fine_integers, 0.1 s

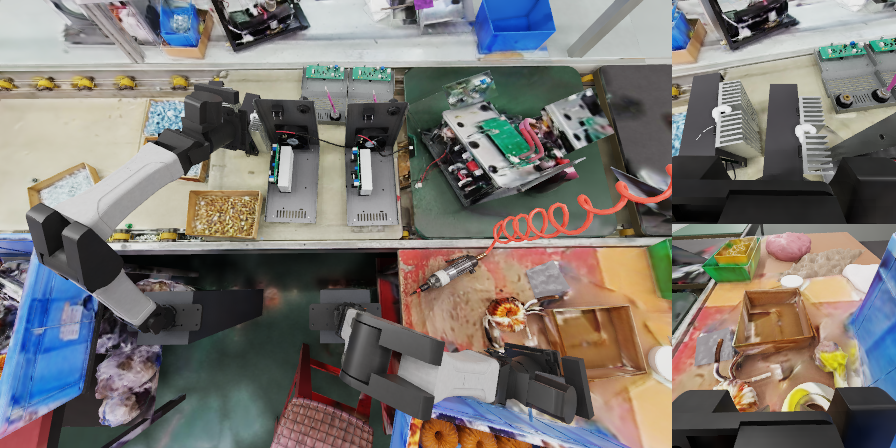R -89 -667 163, 1 -83 -55, -100 0 -1, 37. L 492 39 173, 72 -16 -67, -22 -97 -1, 37. Camera 82 -227 853, 23 0 -97, -1 -100 0
-8895,-66669,16252,16242,-16310,8873,3678,49227,3902,17330,27850,-3221,12338,3669

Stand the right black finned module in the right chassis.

-8871,-66647,16233,16246,-16310,8874,3674,49836,4278,20539,27320,-2897,13345,0
